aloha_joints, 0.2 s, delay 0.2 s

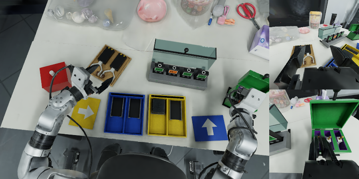R joints -21 -28 -24 -7 32 54 -10, 360 -338 76, 84 -30 -45, -34 -94 -1, 4. L joints -7 51 6 -19 -49 25 -20, 338 162 141, 81 -55 -20, -55 -83 4, 67. Camera 94 17 692, 34 5 -94, 15 -99 0
[-0.130, 0.881, 0.107, -0.325, -0.861, 0.440, -0.349, 0.79, -0.372, -0.487, -0.421, -0.123, 0.553, 0.940, -0.166, 0.05]

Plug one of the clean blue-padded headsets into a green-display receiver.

[-0.243, 0.718, -0.093, -0.186, -0.692, 0.210, -0.497, 0.80, -0.483, -0.545, -0.517, -0.242, 0.655, 1.210, -0.245, 0.00]
